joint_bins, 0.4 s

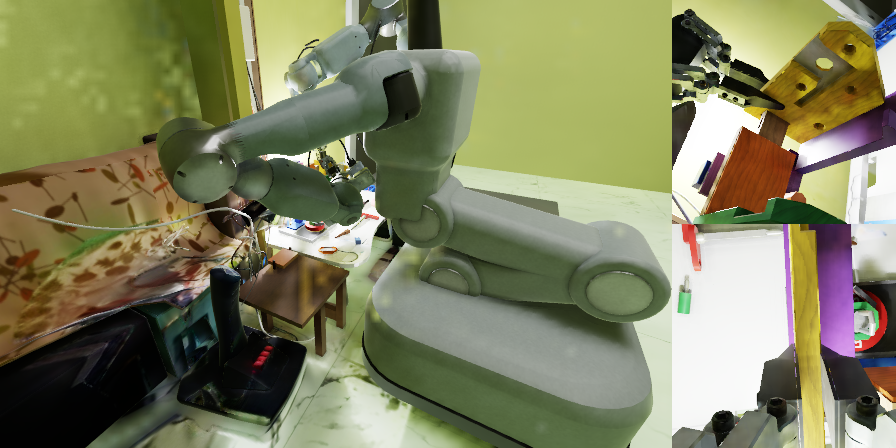R joints -115 -58 74 105 24 36 -65, 352 -135 229, -24 2 -97, 5 100 1, 10. L joints -5 -32 108 -136 12 15 -46, 248 -56 247, 51 -86 -6, -51 -25 -82, 101. Camera -223 800 567, 44 -77 -46, -87 -49 -1

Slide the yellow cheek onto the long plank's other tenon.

128 128 128 128 128 128 128 58 128 128 128 128 128 128 128 255
